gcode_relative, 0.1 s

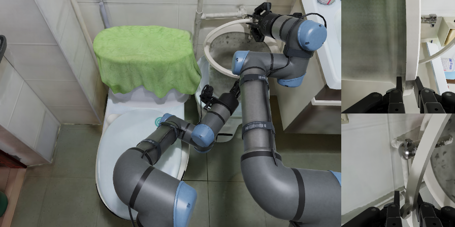R 892 -327 816, 78 32 -53, -57 4 -82, 21. L 720 -323 676, 82 -58 -1, 1 0 100, 18. Camera 113 -49 1523, 47 1 -88, 2 -100 0

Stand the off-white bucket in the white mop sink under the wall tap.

T1 G91 G1 X0.0 Y0.0 Z0.0 A0.0 B0.0 C0.0 S0.3
T2 G91 G1 X0.3 Y0.0 Z-1.2 A-0.1 B-0.3 C-0.2 S0.4
